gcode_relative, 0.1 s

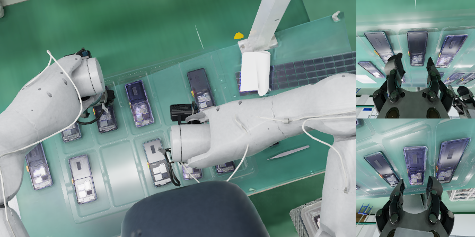R 284 -58 48, -1 2 -100, -13 -99 -1, 58. L 470 153 53, 0 1 -100, 5 -100 -1, 58. Camera 180 -2 1202, 18 -4 -98, -21 -98 0

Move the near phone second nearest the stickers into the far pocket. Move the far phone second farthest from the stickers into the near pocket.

T1 G91 G1 X0.0 Y-0.3 Z-0.6 A0.0 B0.0 C0.0 S58.3
T2 G91 G1 X-0.4 Y0.9 Z0.9 A0.0 B0.0 C0.0 S58.0
